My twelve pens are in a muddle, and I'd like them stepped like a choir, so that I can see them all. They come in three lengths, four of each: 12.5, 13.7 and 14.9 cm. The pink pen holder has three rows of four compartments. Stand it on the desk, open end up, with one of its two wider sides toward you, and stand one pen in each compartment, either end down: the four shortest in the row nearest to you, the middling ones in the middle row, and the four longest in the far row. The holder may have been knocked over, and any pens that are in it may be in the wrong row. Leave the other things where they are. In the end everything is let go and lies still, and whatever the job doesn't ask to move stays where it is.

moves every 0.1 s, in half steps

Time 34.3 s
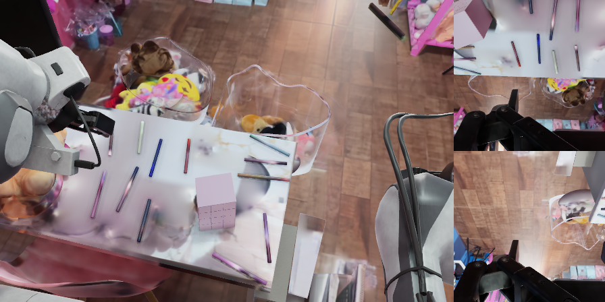C552 R584642344514587547403502524088e529601203 L431646380511589545402501521088e411600232

L506502503496498502495
L511506505492498501495
L527512513479494504484
L542516521467492506488
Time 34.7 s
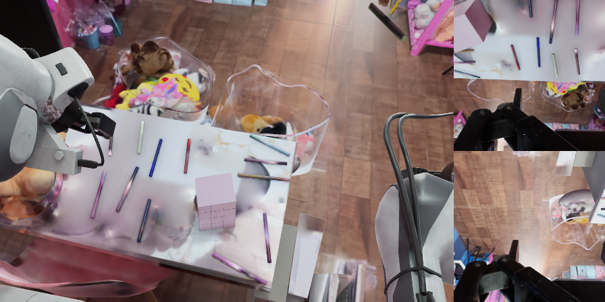C552 R584642344514587547403502524088e529601203 L432647380509591541402501520076e412598235

L562524534455488507474
L579532546449486506484
L567526542457490503485
L569532547459490503478
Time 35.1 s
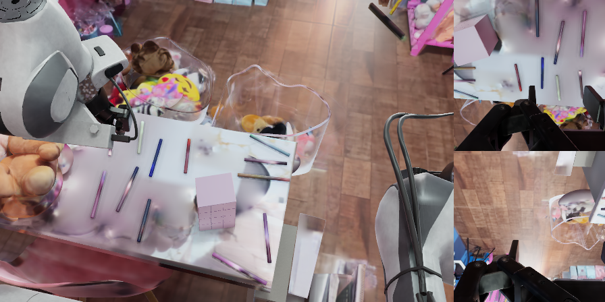C552 R584642344514587547403502524088e529601203 L439652383504597525401500516054e416586248

L569536545460490501484
L568534538462490501487
L574538539460490501482
L580542542460488501485
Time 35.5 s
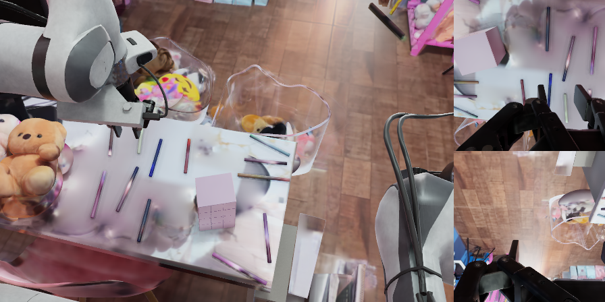C552 R584642344514587547403502524088e529601203 L448659389502600505401501511031e420577269

L578540542462488501488
L578546542462488501491
L578550542460488501493
L578552542460488501495
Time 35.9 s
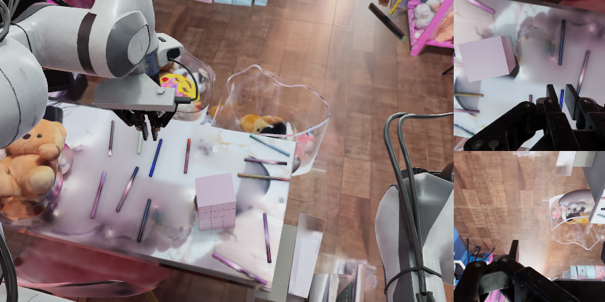C552 R584642344514587547403502524088e529601203 L458668394501599487400501506016e426573289

L577556544462490499500
L575560543462490499500
L576562541462490499500
L558542533472492499500
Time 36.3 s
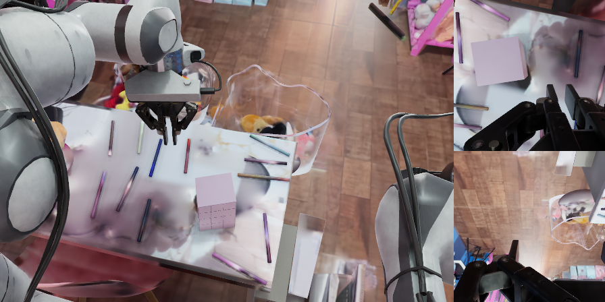C552 R584642344514587547403502524088e529601203 L467678399501595470400502502016e432575310

L558544533472492499500
L559544529470490498500
L563552530466490500500
L553540527474492501500
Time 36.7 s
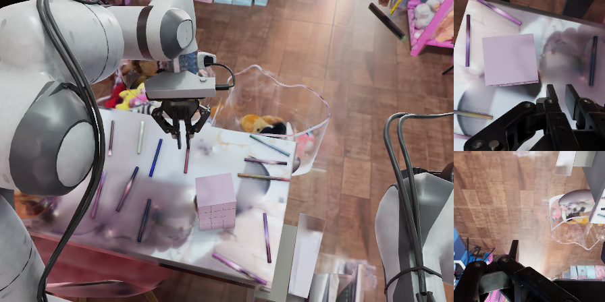C552 R584642344514587547403502524088e529601203 L473687402503591458400502499016e436581325

L551550528472492499500
L549558524470490498500
L548562524466490498500
L538548521474492499500
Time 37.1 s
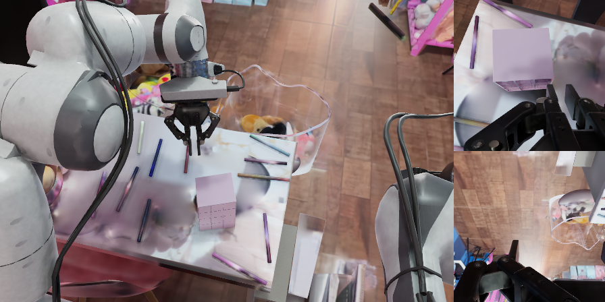C552 R584642344514587547403502524088e529601203 L478695404504585447400502495016e440588337

L532546520476492497500
L528538517478492497500
L524530515478492497500
L518526514480492498500
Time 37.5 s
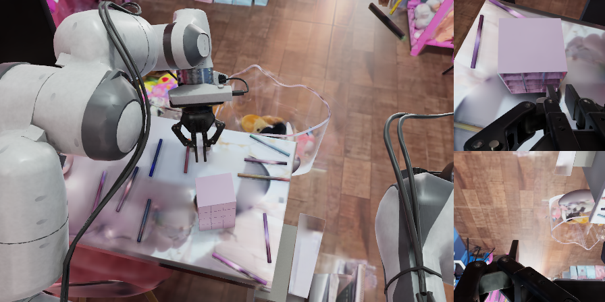C552 R584642344514587547403502524088e529601203 L481705406506578438400502493016e443597347

L517520512484494498500
L515514512486494498500
L515508510488494497500
L515504508488494497500
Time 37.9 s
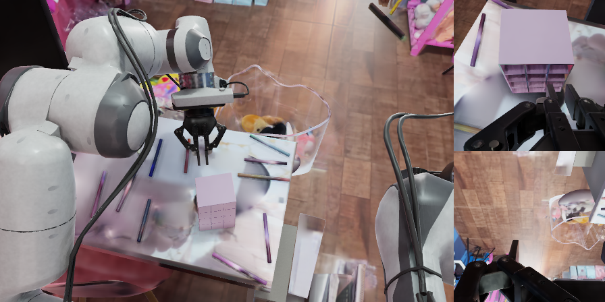C552 R584642344514587547403502524088e529601203 L482709407507574433400502491016e444603352

L513504506490494497500
L513504506490494499500
L513502506490494499500
L512496503492496497500
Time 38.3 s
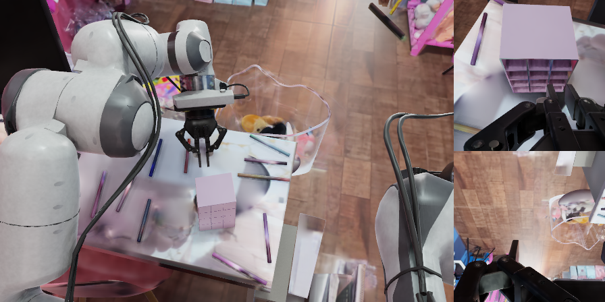C552 R584642344514587547403502524088e529601203 L483712407508572431400501490016e444606354

L512492503494496497500
L510488503496496498500
L510484503
L508484501
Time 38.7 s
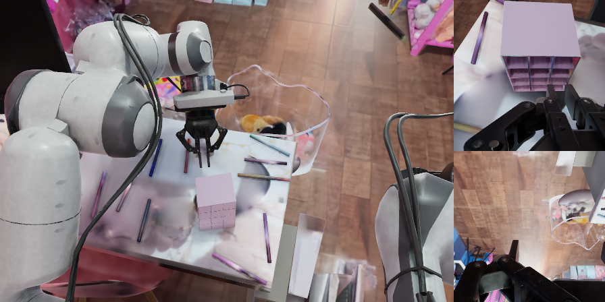C552 R584642344514587547403502524088e529601203 L483712407508572431401502490016e444607355

L508484501
L506488501
L504492500
L504496500
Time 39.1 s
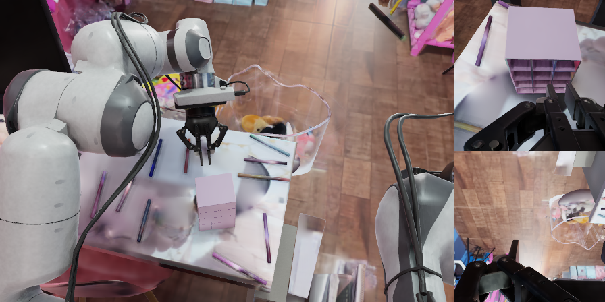C552 R584642344514587547403502524088e529601203 L484710408510571430401502488016e444607355

hold
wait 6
L498504496
L499506490
L500514480
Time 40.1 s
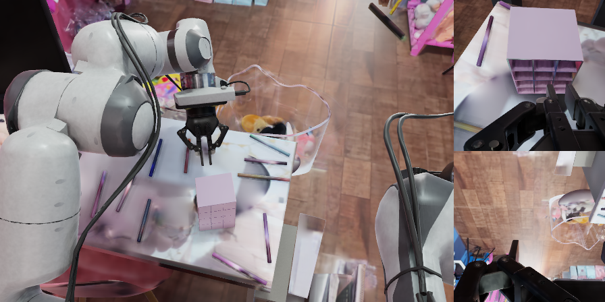C552 R584642344514587547403502524088e529601203 L484711407510570430401502488016e444607356

L502520468
L503526458
L504528452502498500500
L503524454
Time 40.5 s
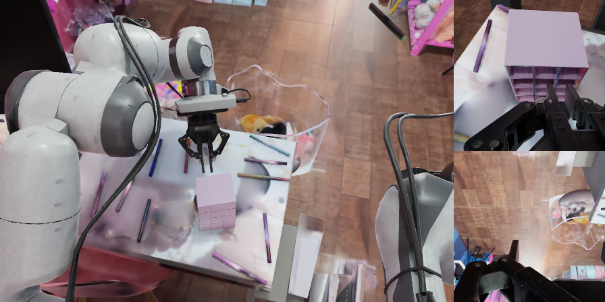C552 R584642344514587547403502524088e529601203 L485714403510568428401502488016e444607355

L501516456506498501500
L498508464508498501500
L498502468508498501500
L499500474508500501500
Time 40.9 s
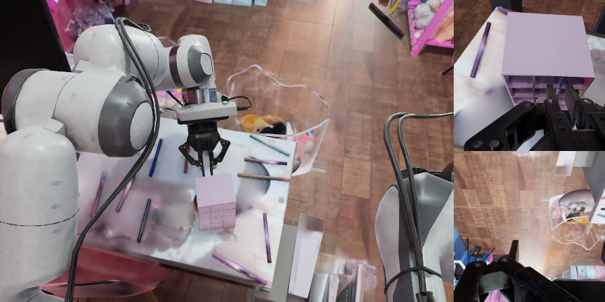C552 R584642344514587547403502524088e529601203 L485716399511568427401502487016e444606354

L499500478508500501500
L498500484508500501500
L498502486508500501500
L499502488508500499500
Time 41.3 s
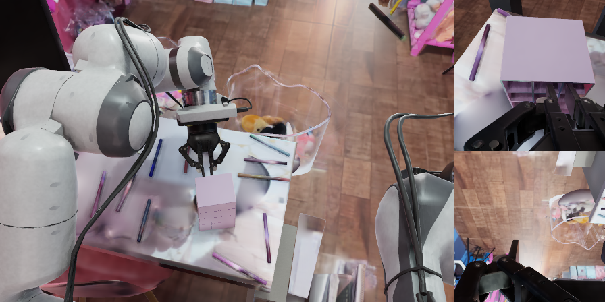C552 R584642344514587547403502524088e529601203 L485716398511568427401502487016e444605353

L499502488508500499500
L497500488508500501484
L495500487504500500484
L493502489502500500487
